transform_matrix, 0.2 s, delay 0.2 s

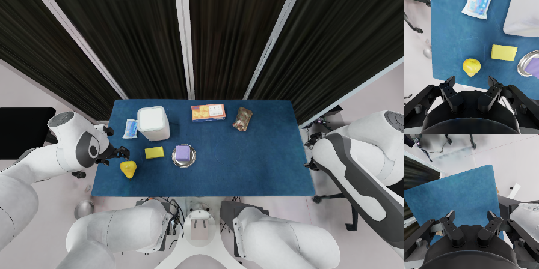R 304 -429 238, 1 1 -100, -98 18 0, 85. L 234 415 150, -18 -6 -98, 33 -94 0, 85. Camera 118 15 875, 36 1 -93, 7 -100 1
right matrix: -0.183 -0.983 0.006 0.304 -0.983 0.183 0.006 -0.429 -0.007 -0.005 -1.000 0.238; gripper: 0.085
left matrix: 0.928 0.328 -0.179 0.234 0.322 -0.945 -0.062 0.415 -0.190 0.000 -0.982 0.150; gripper: 0.085

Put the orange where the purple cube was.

done
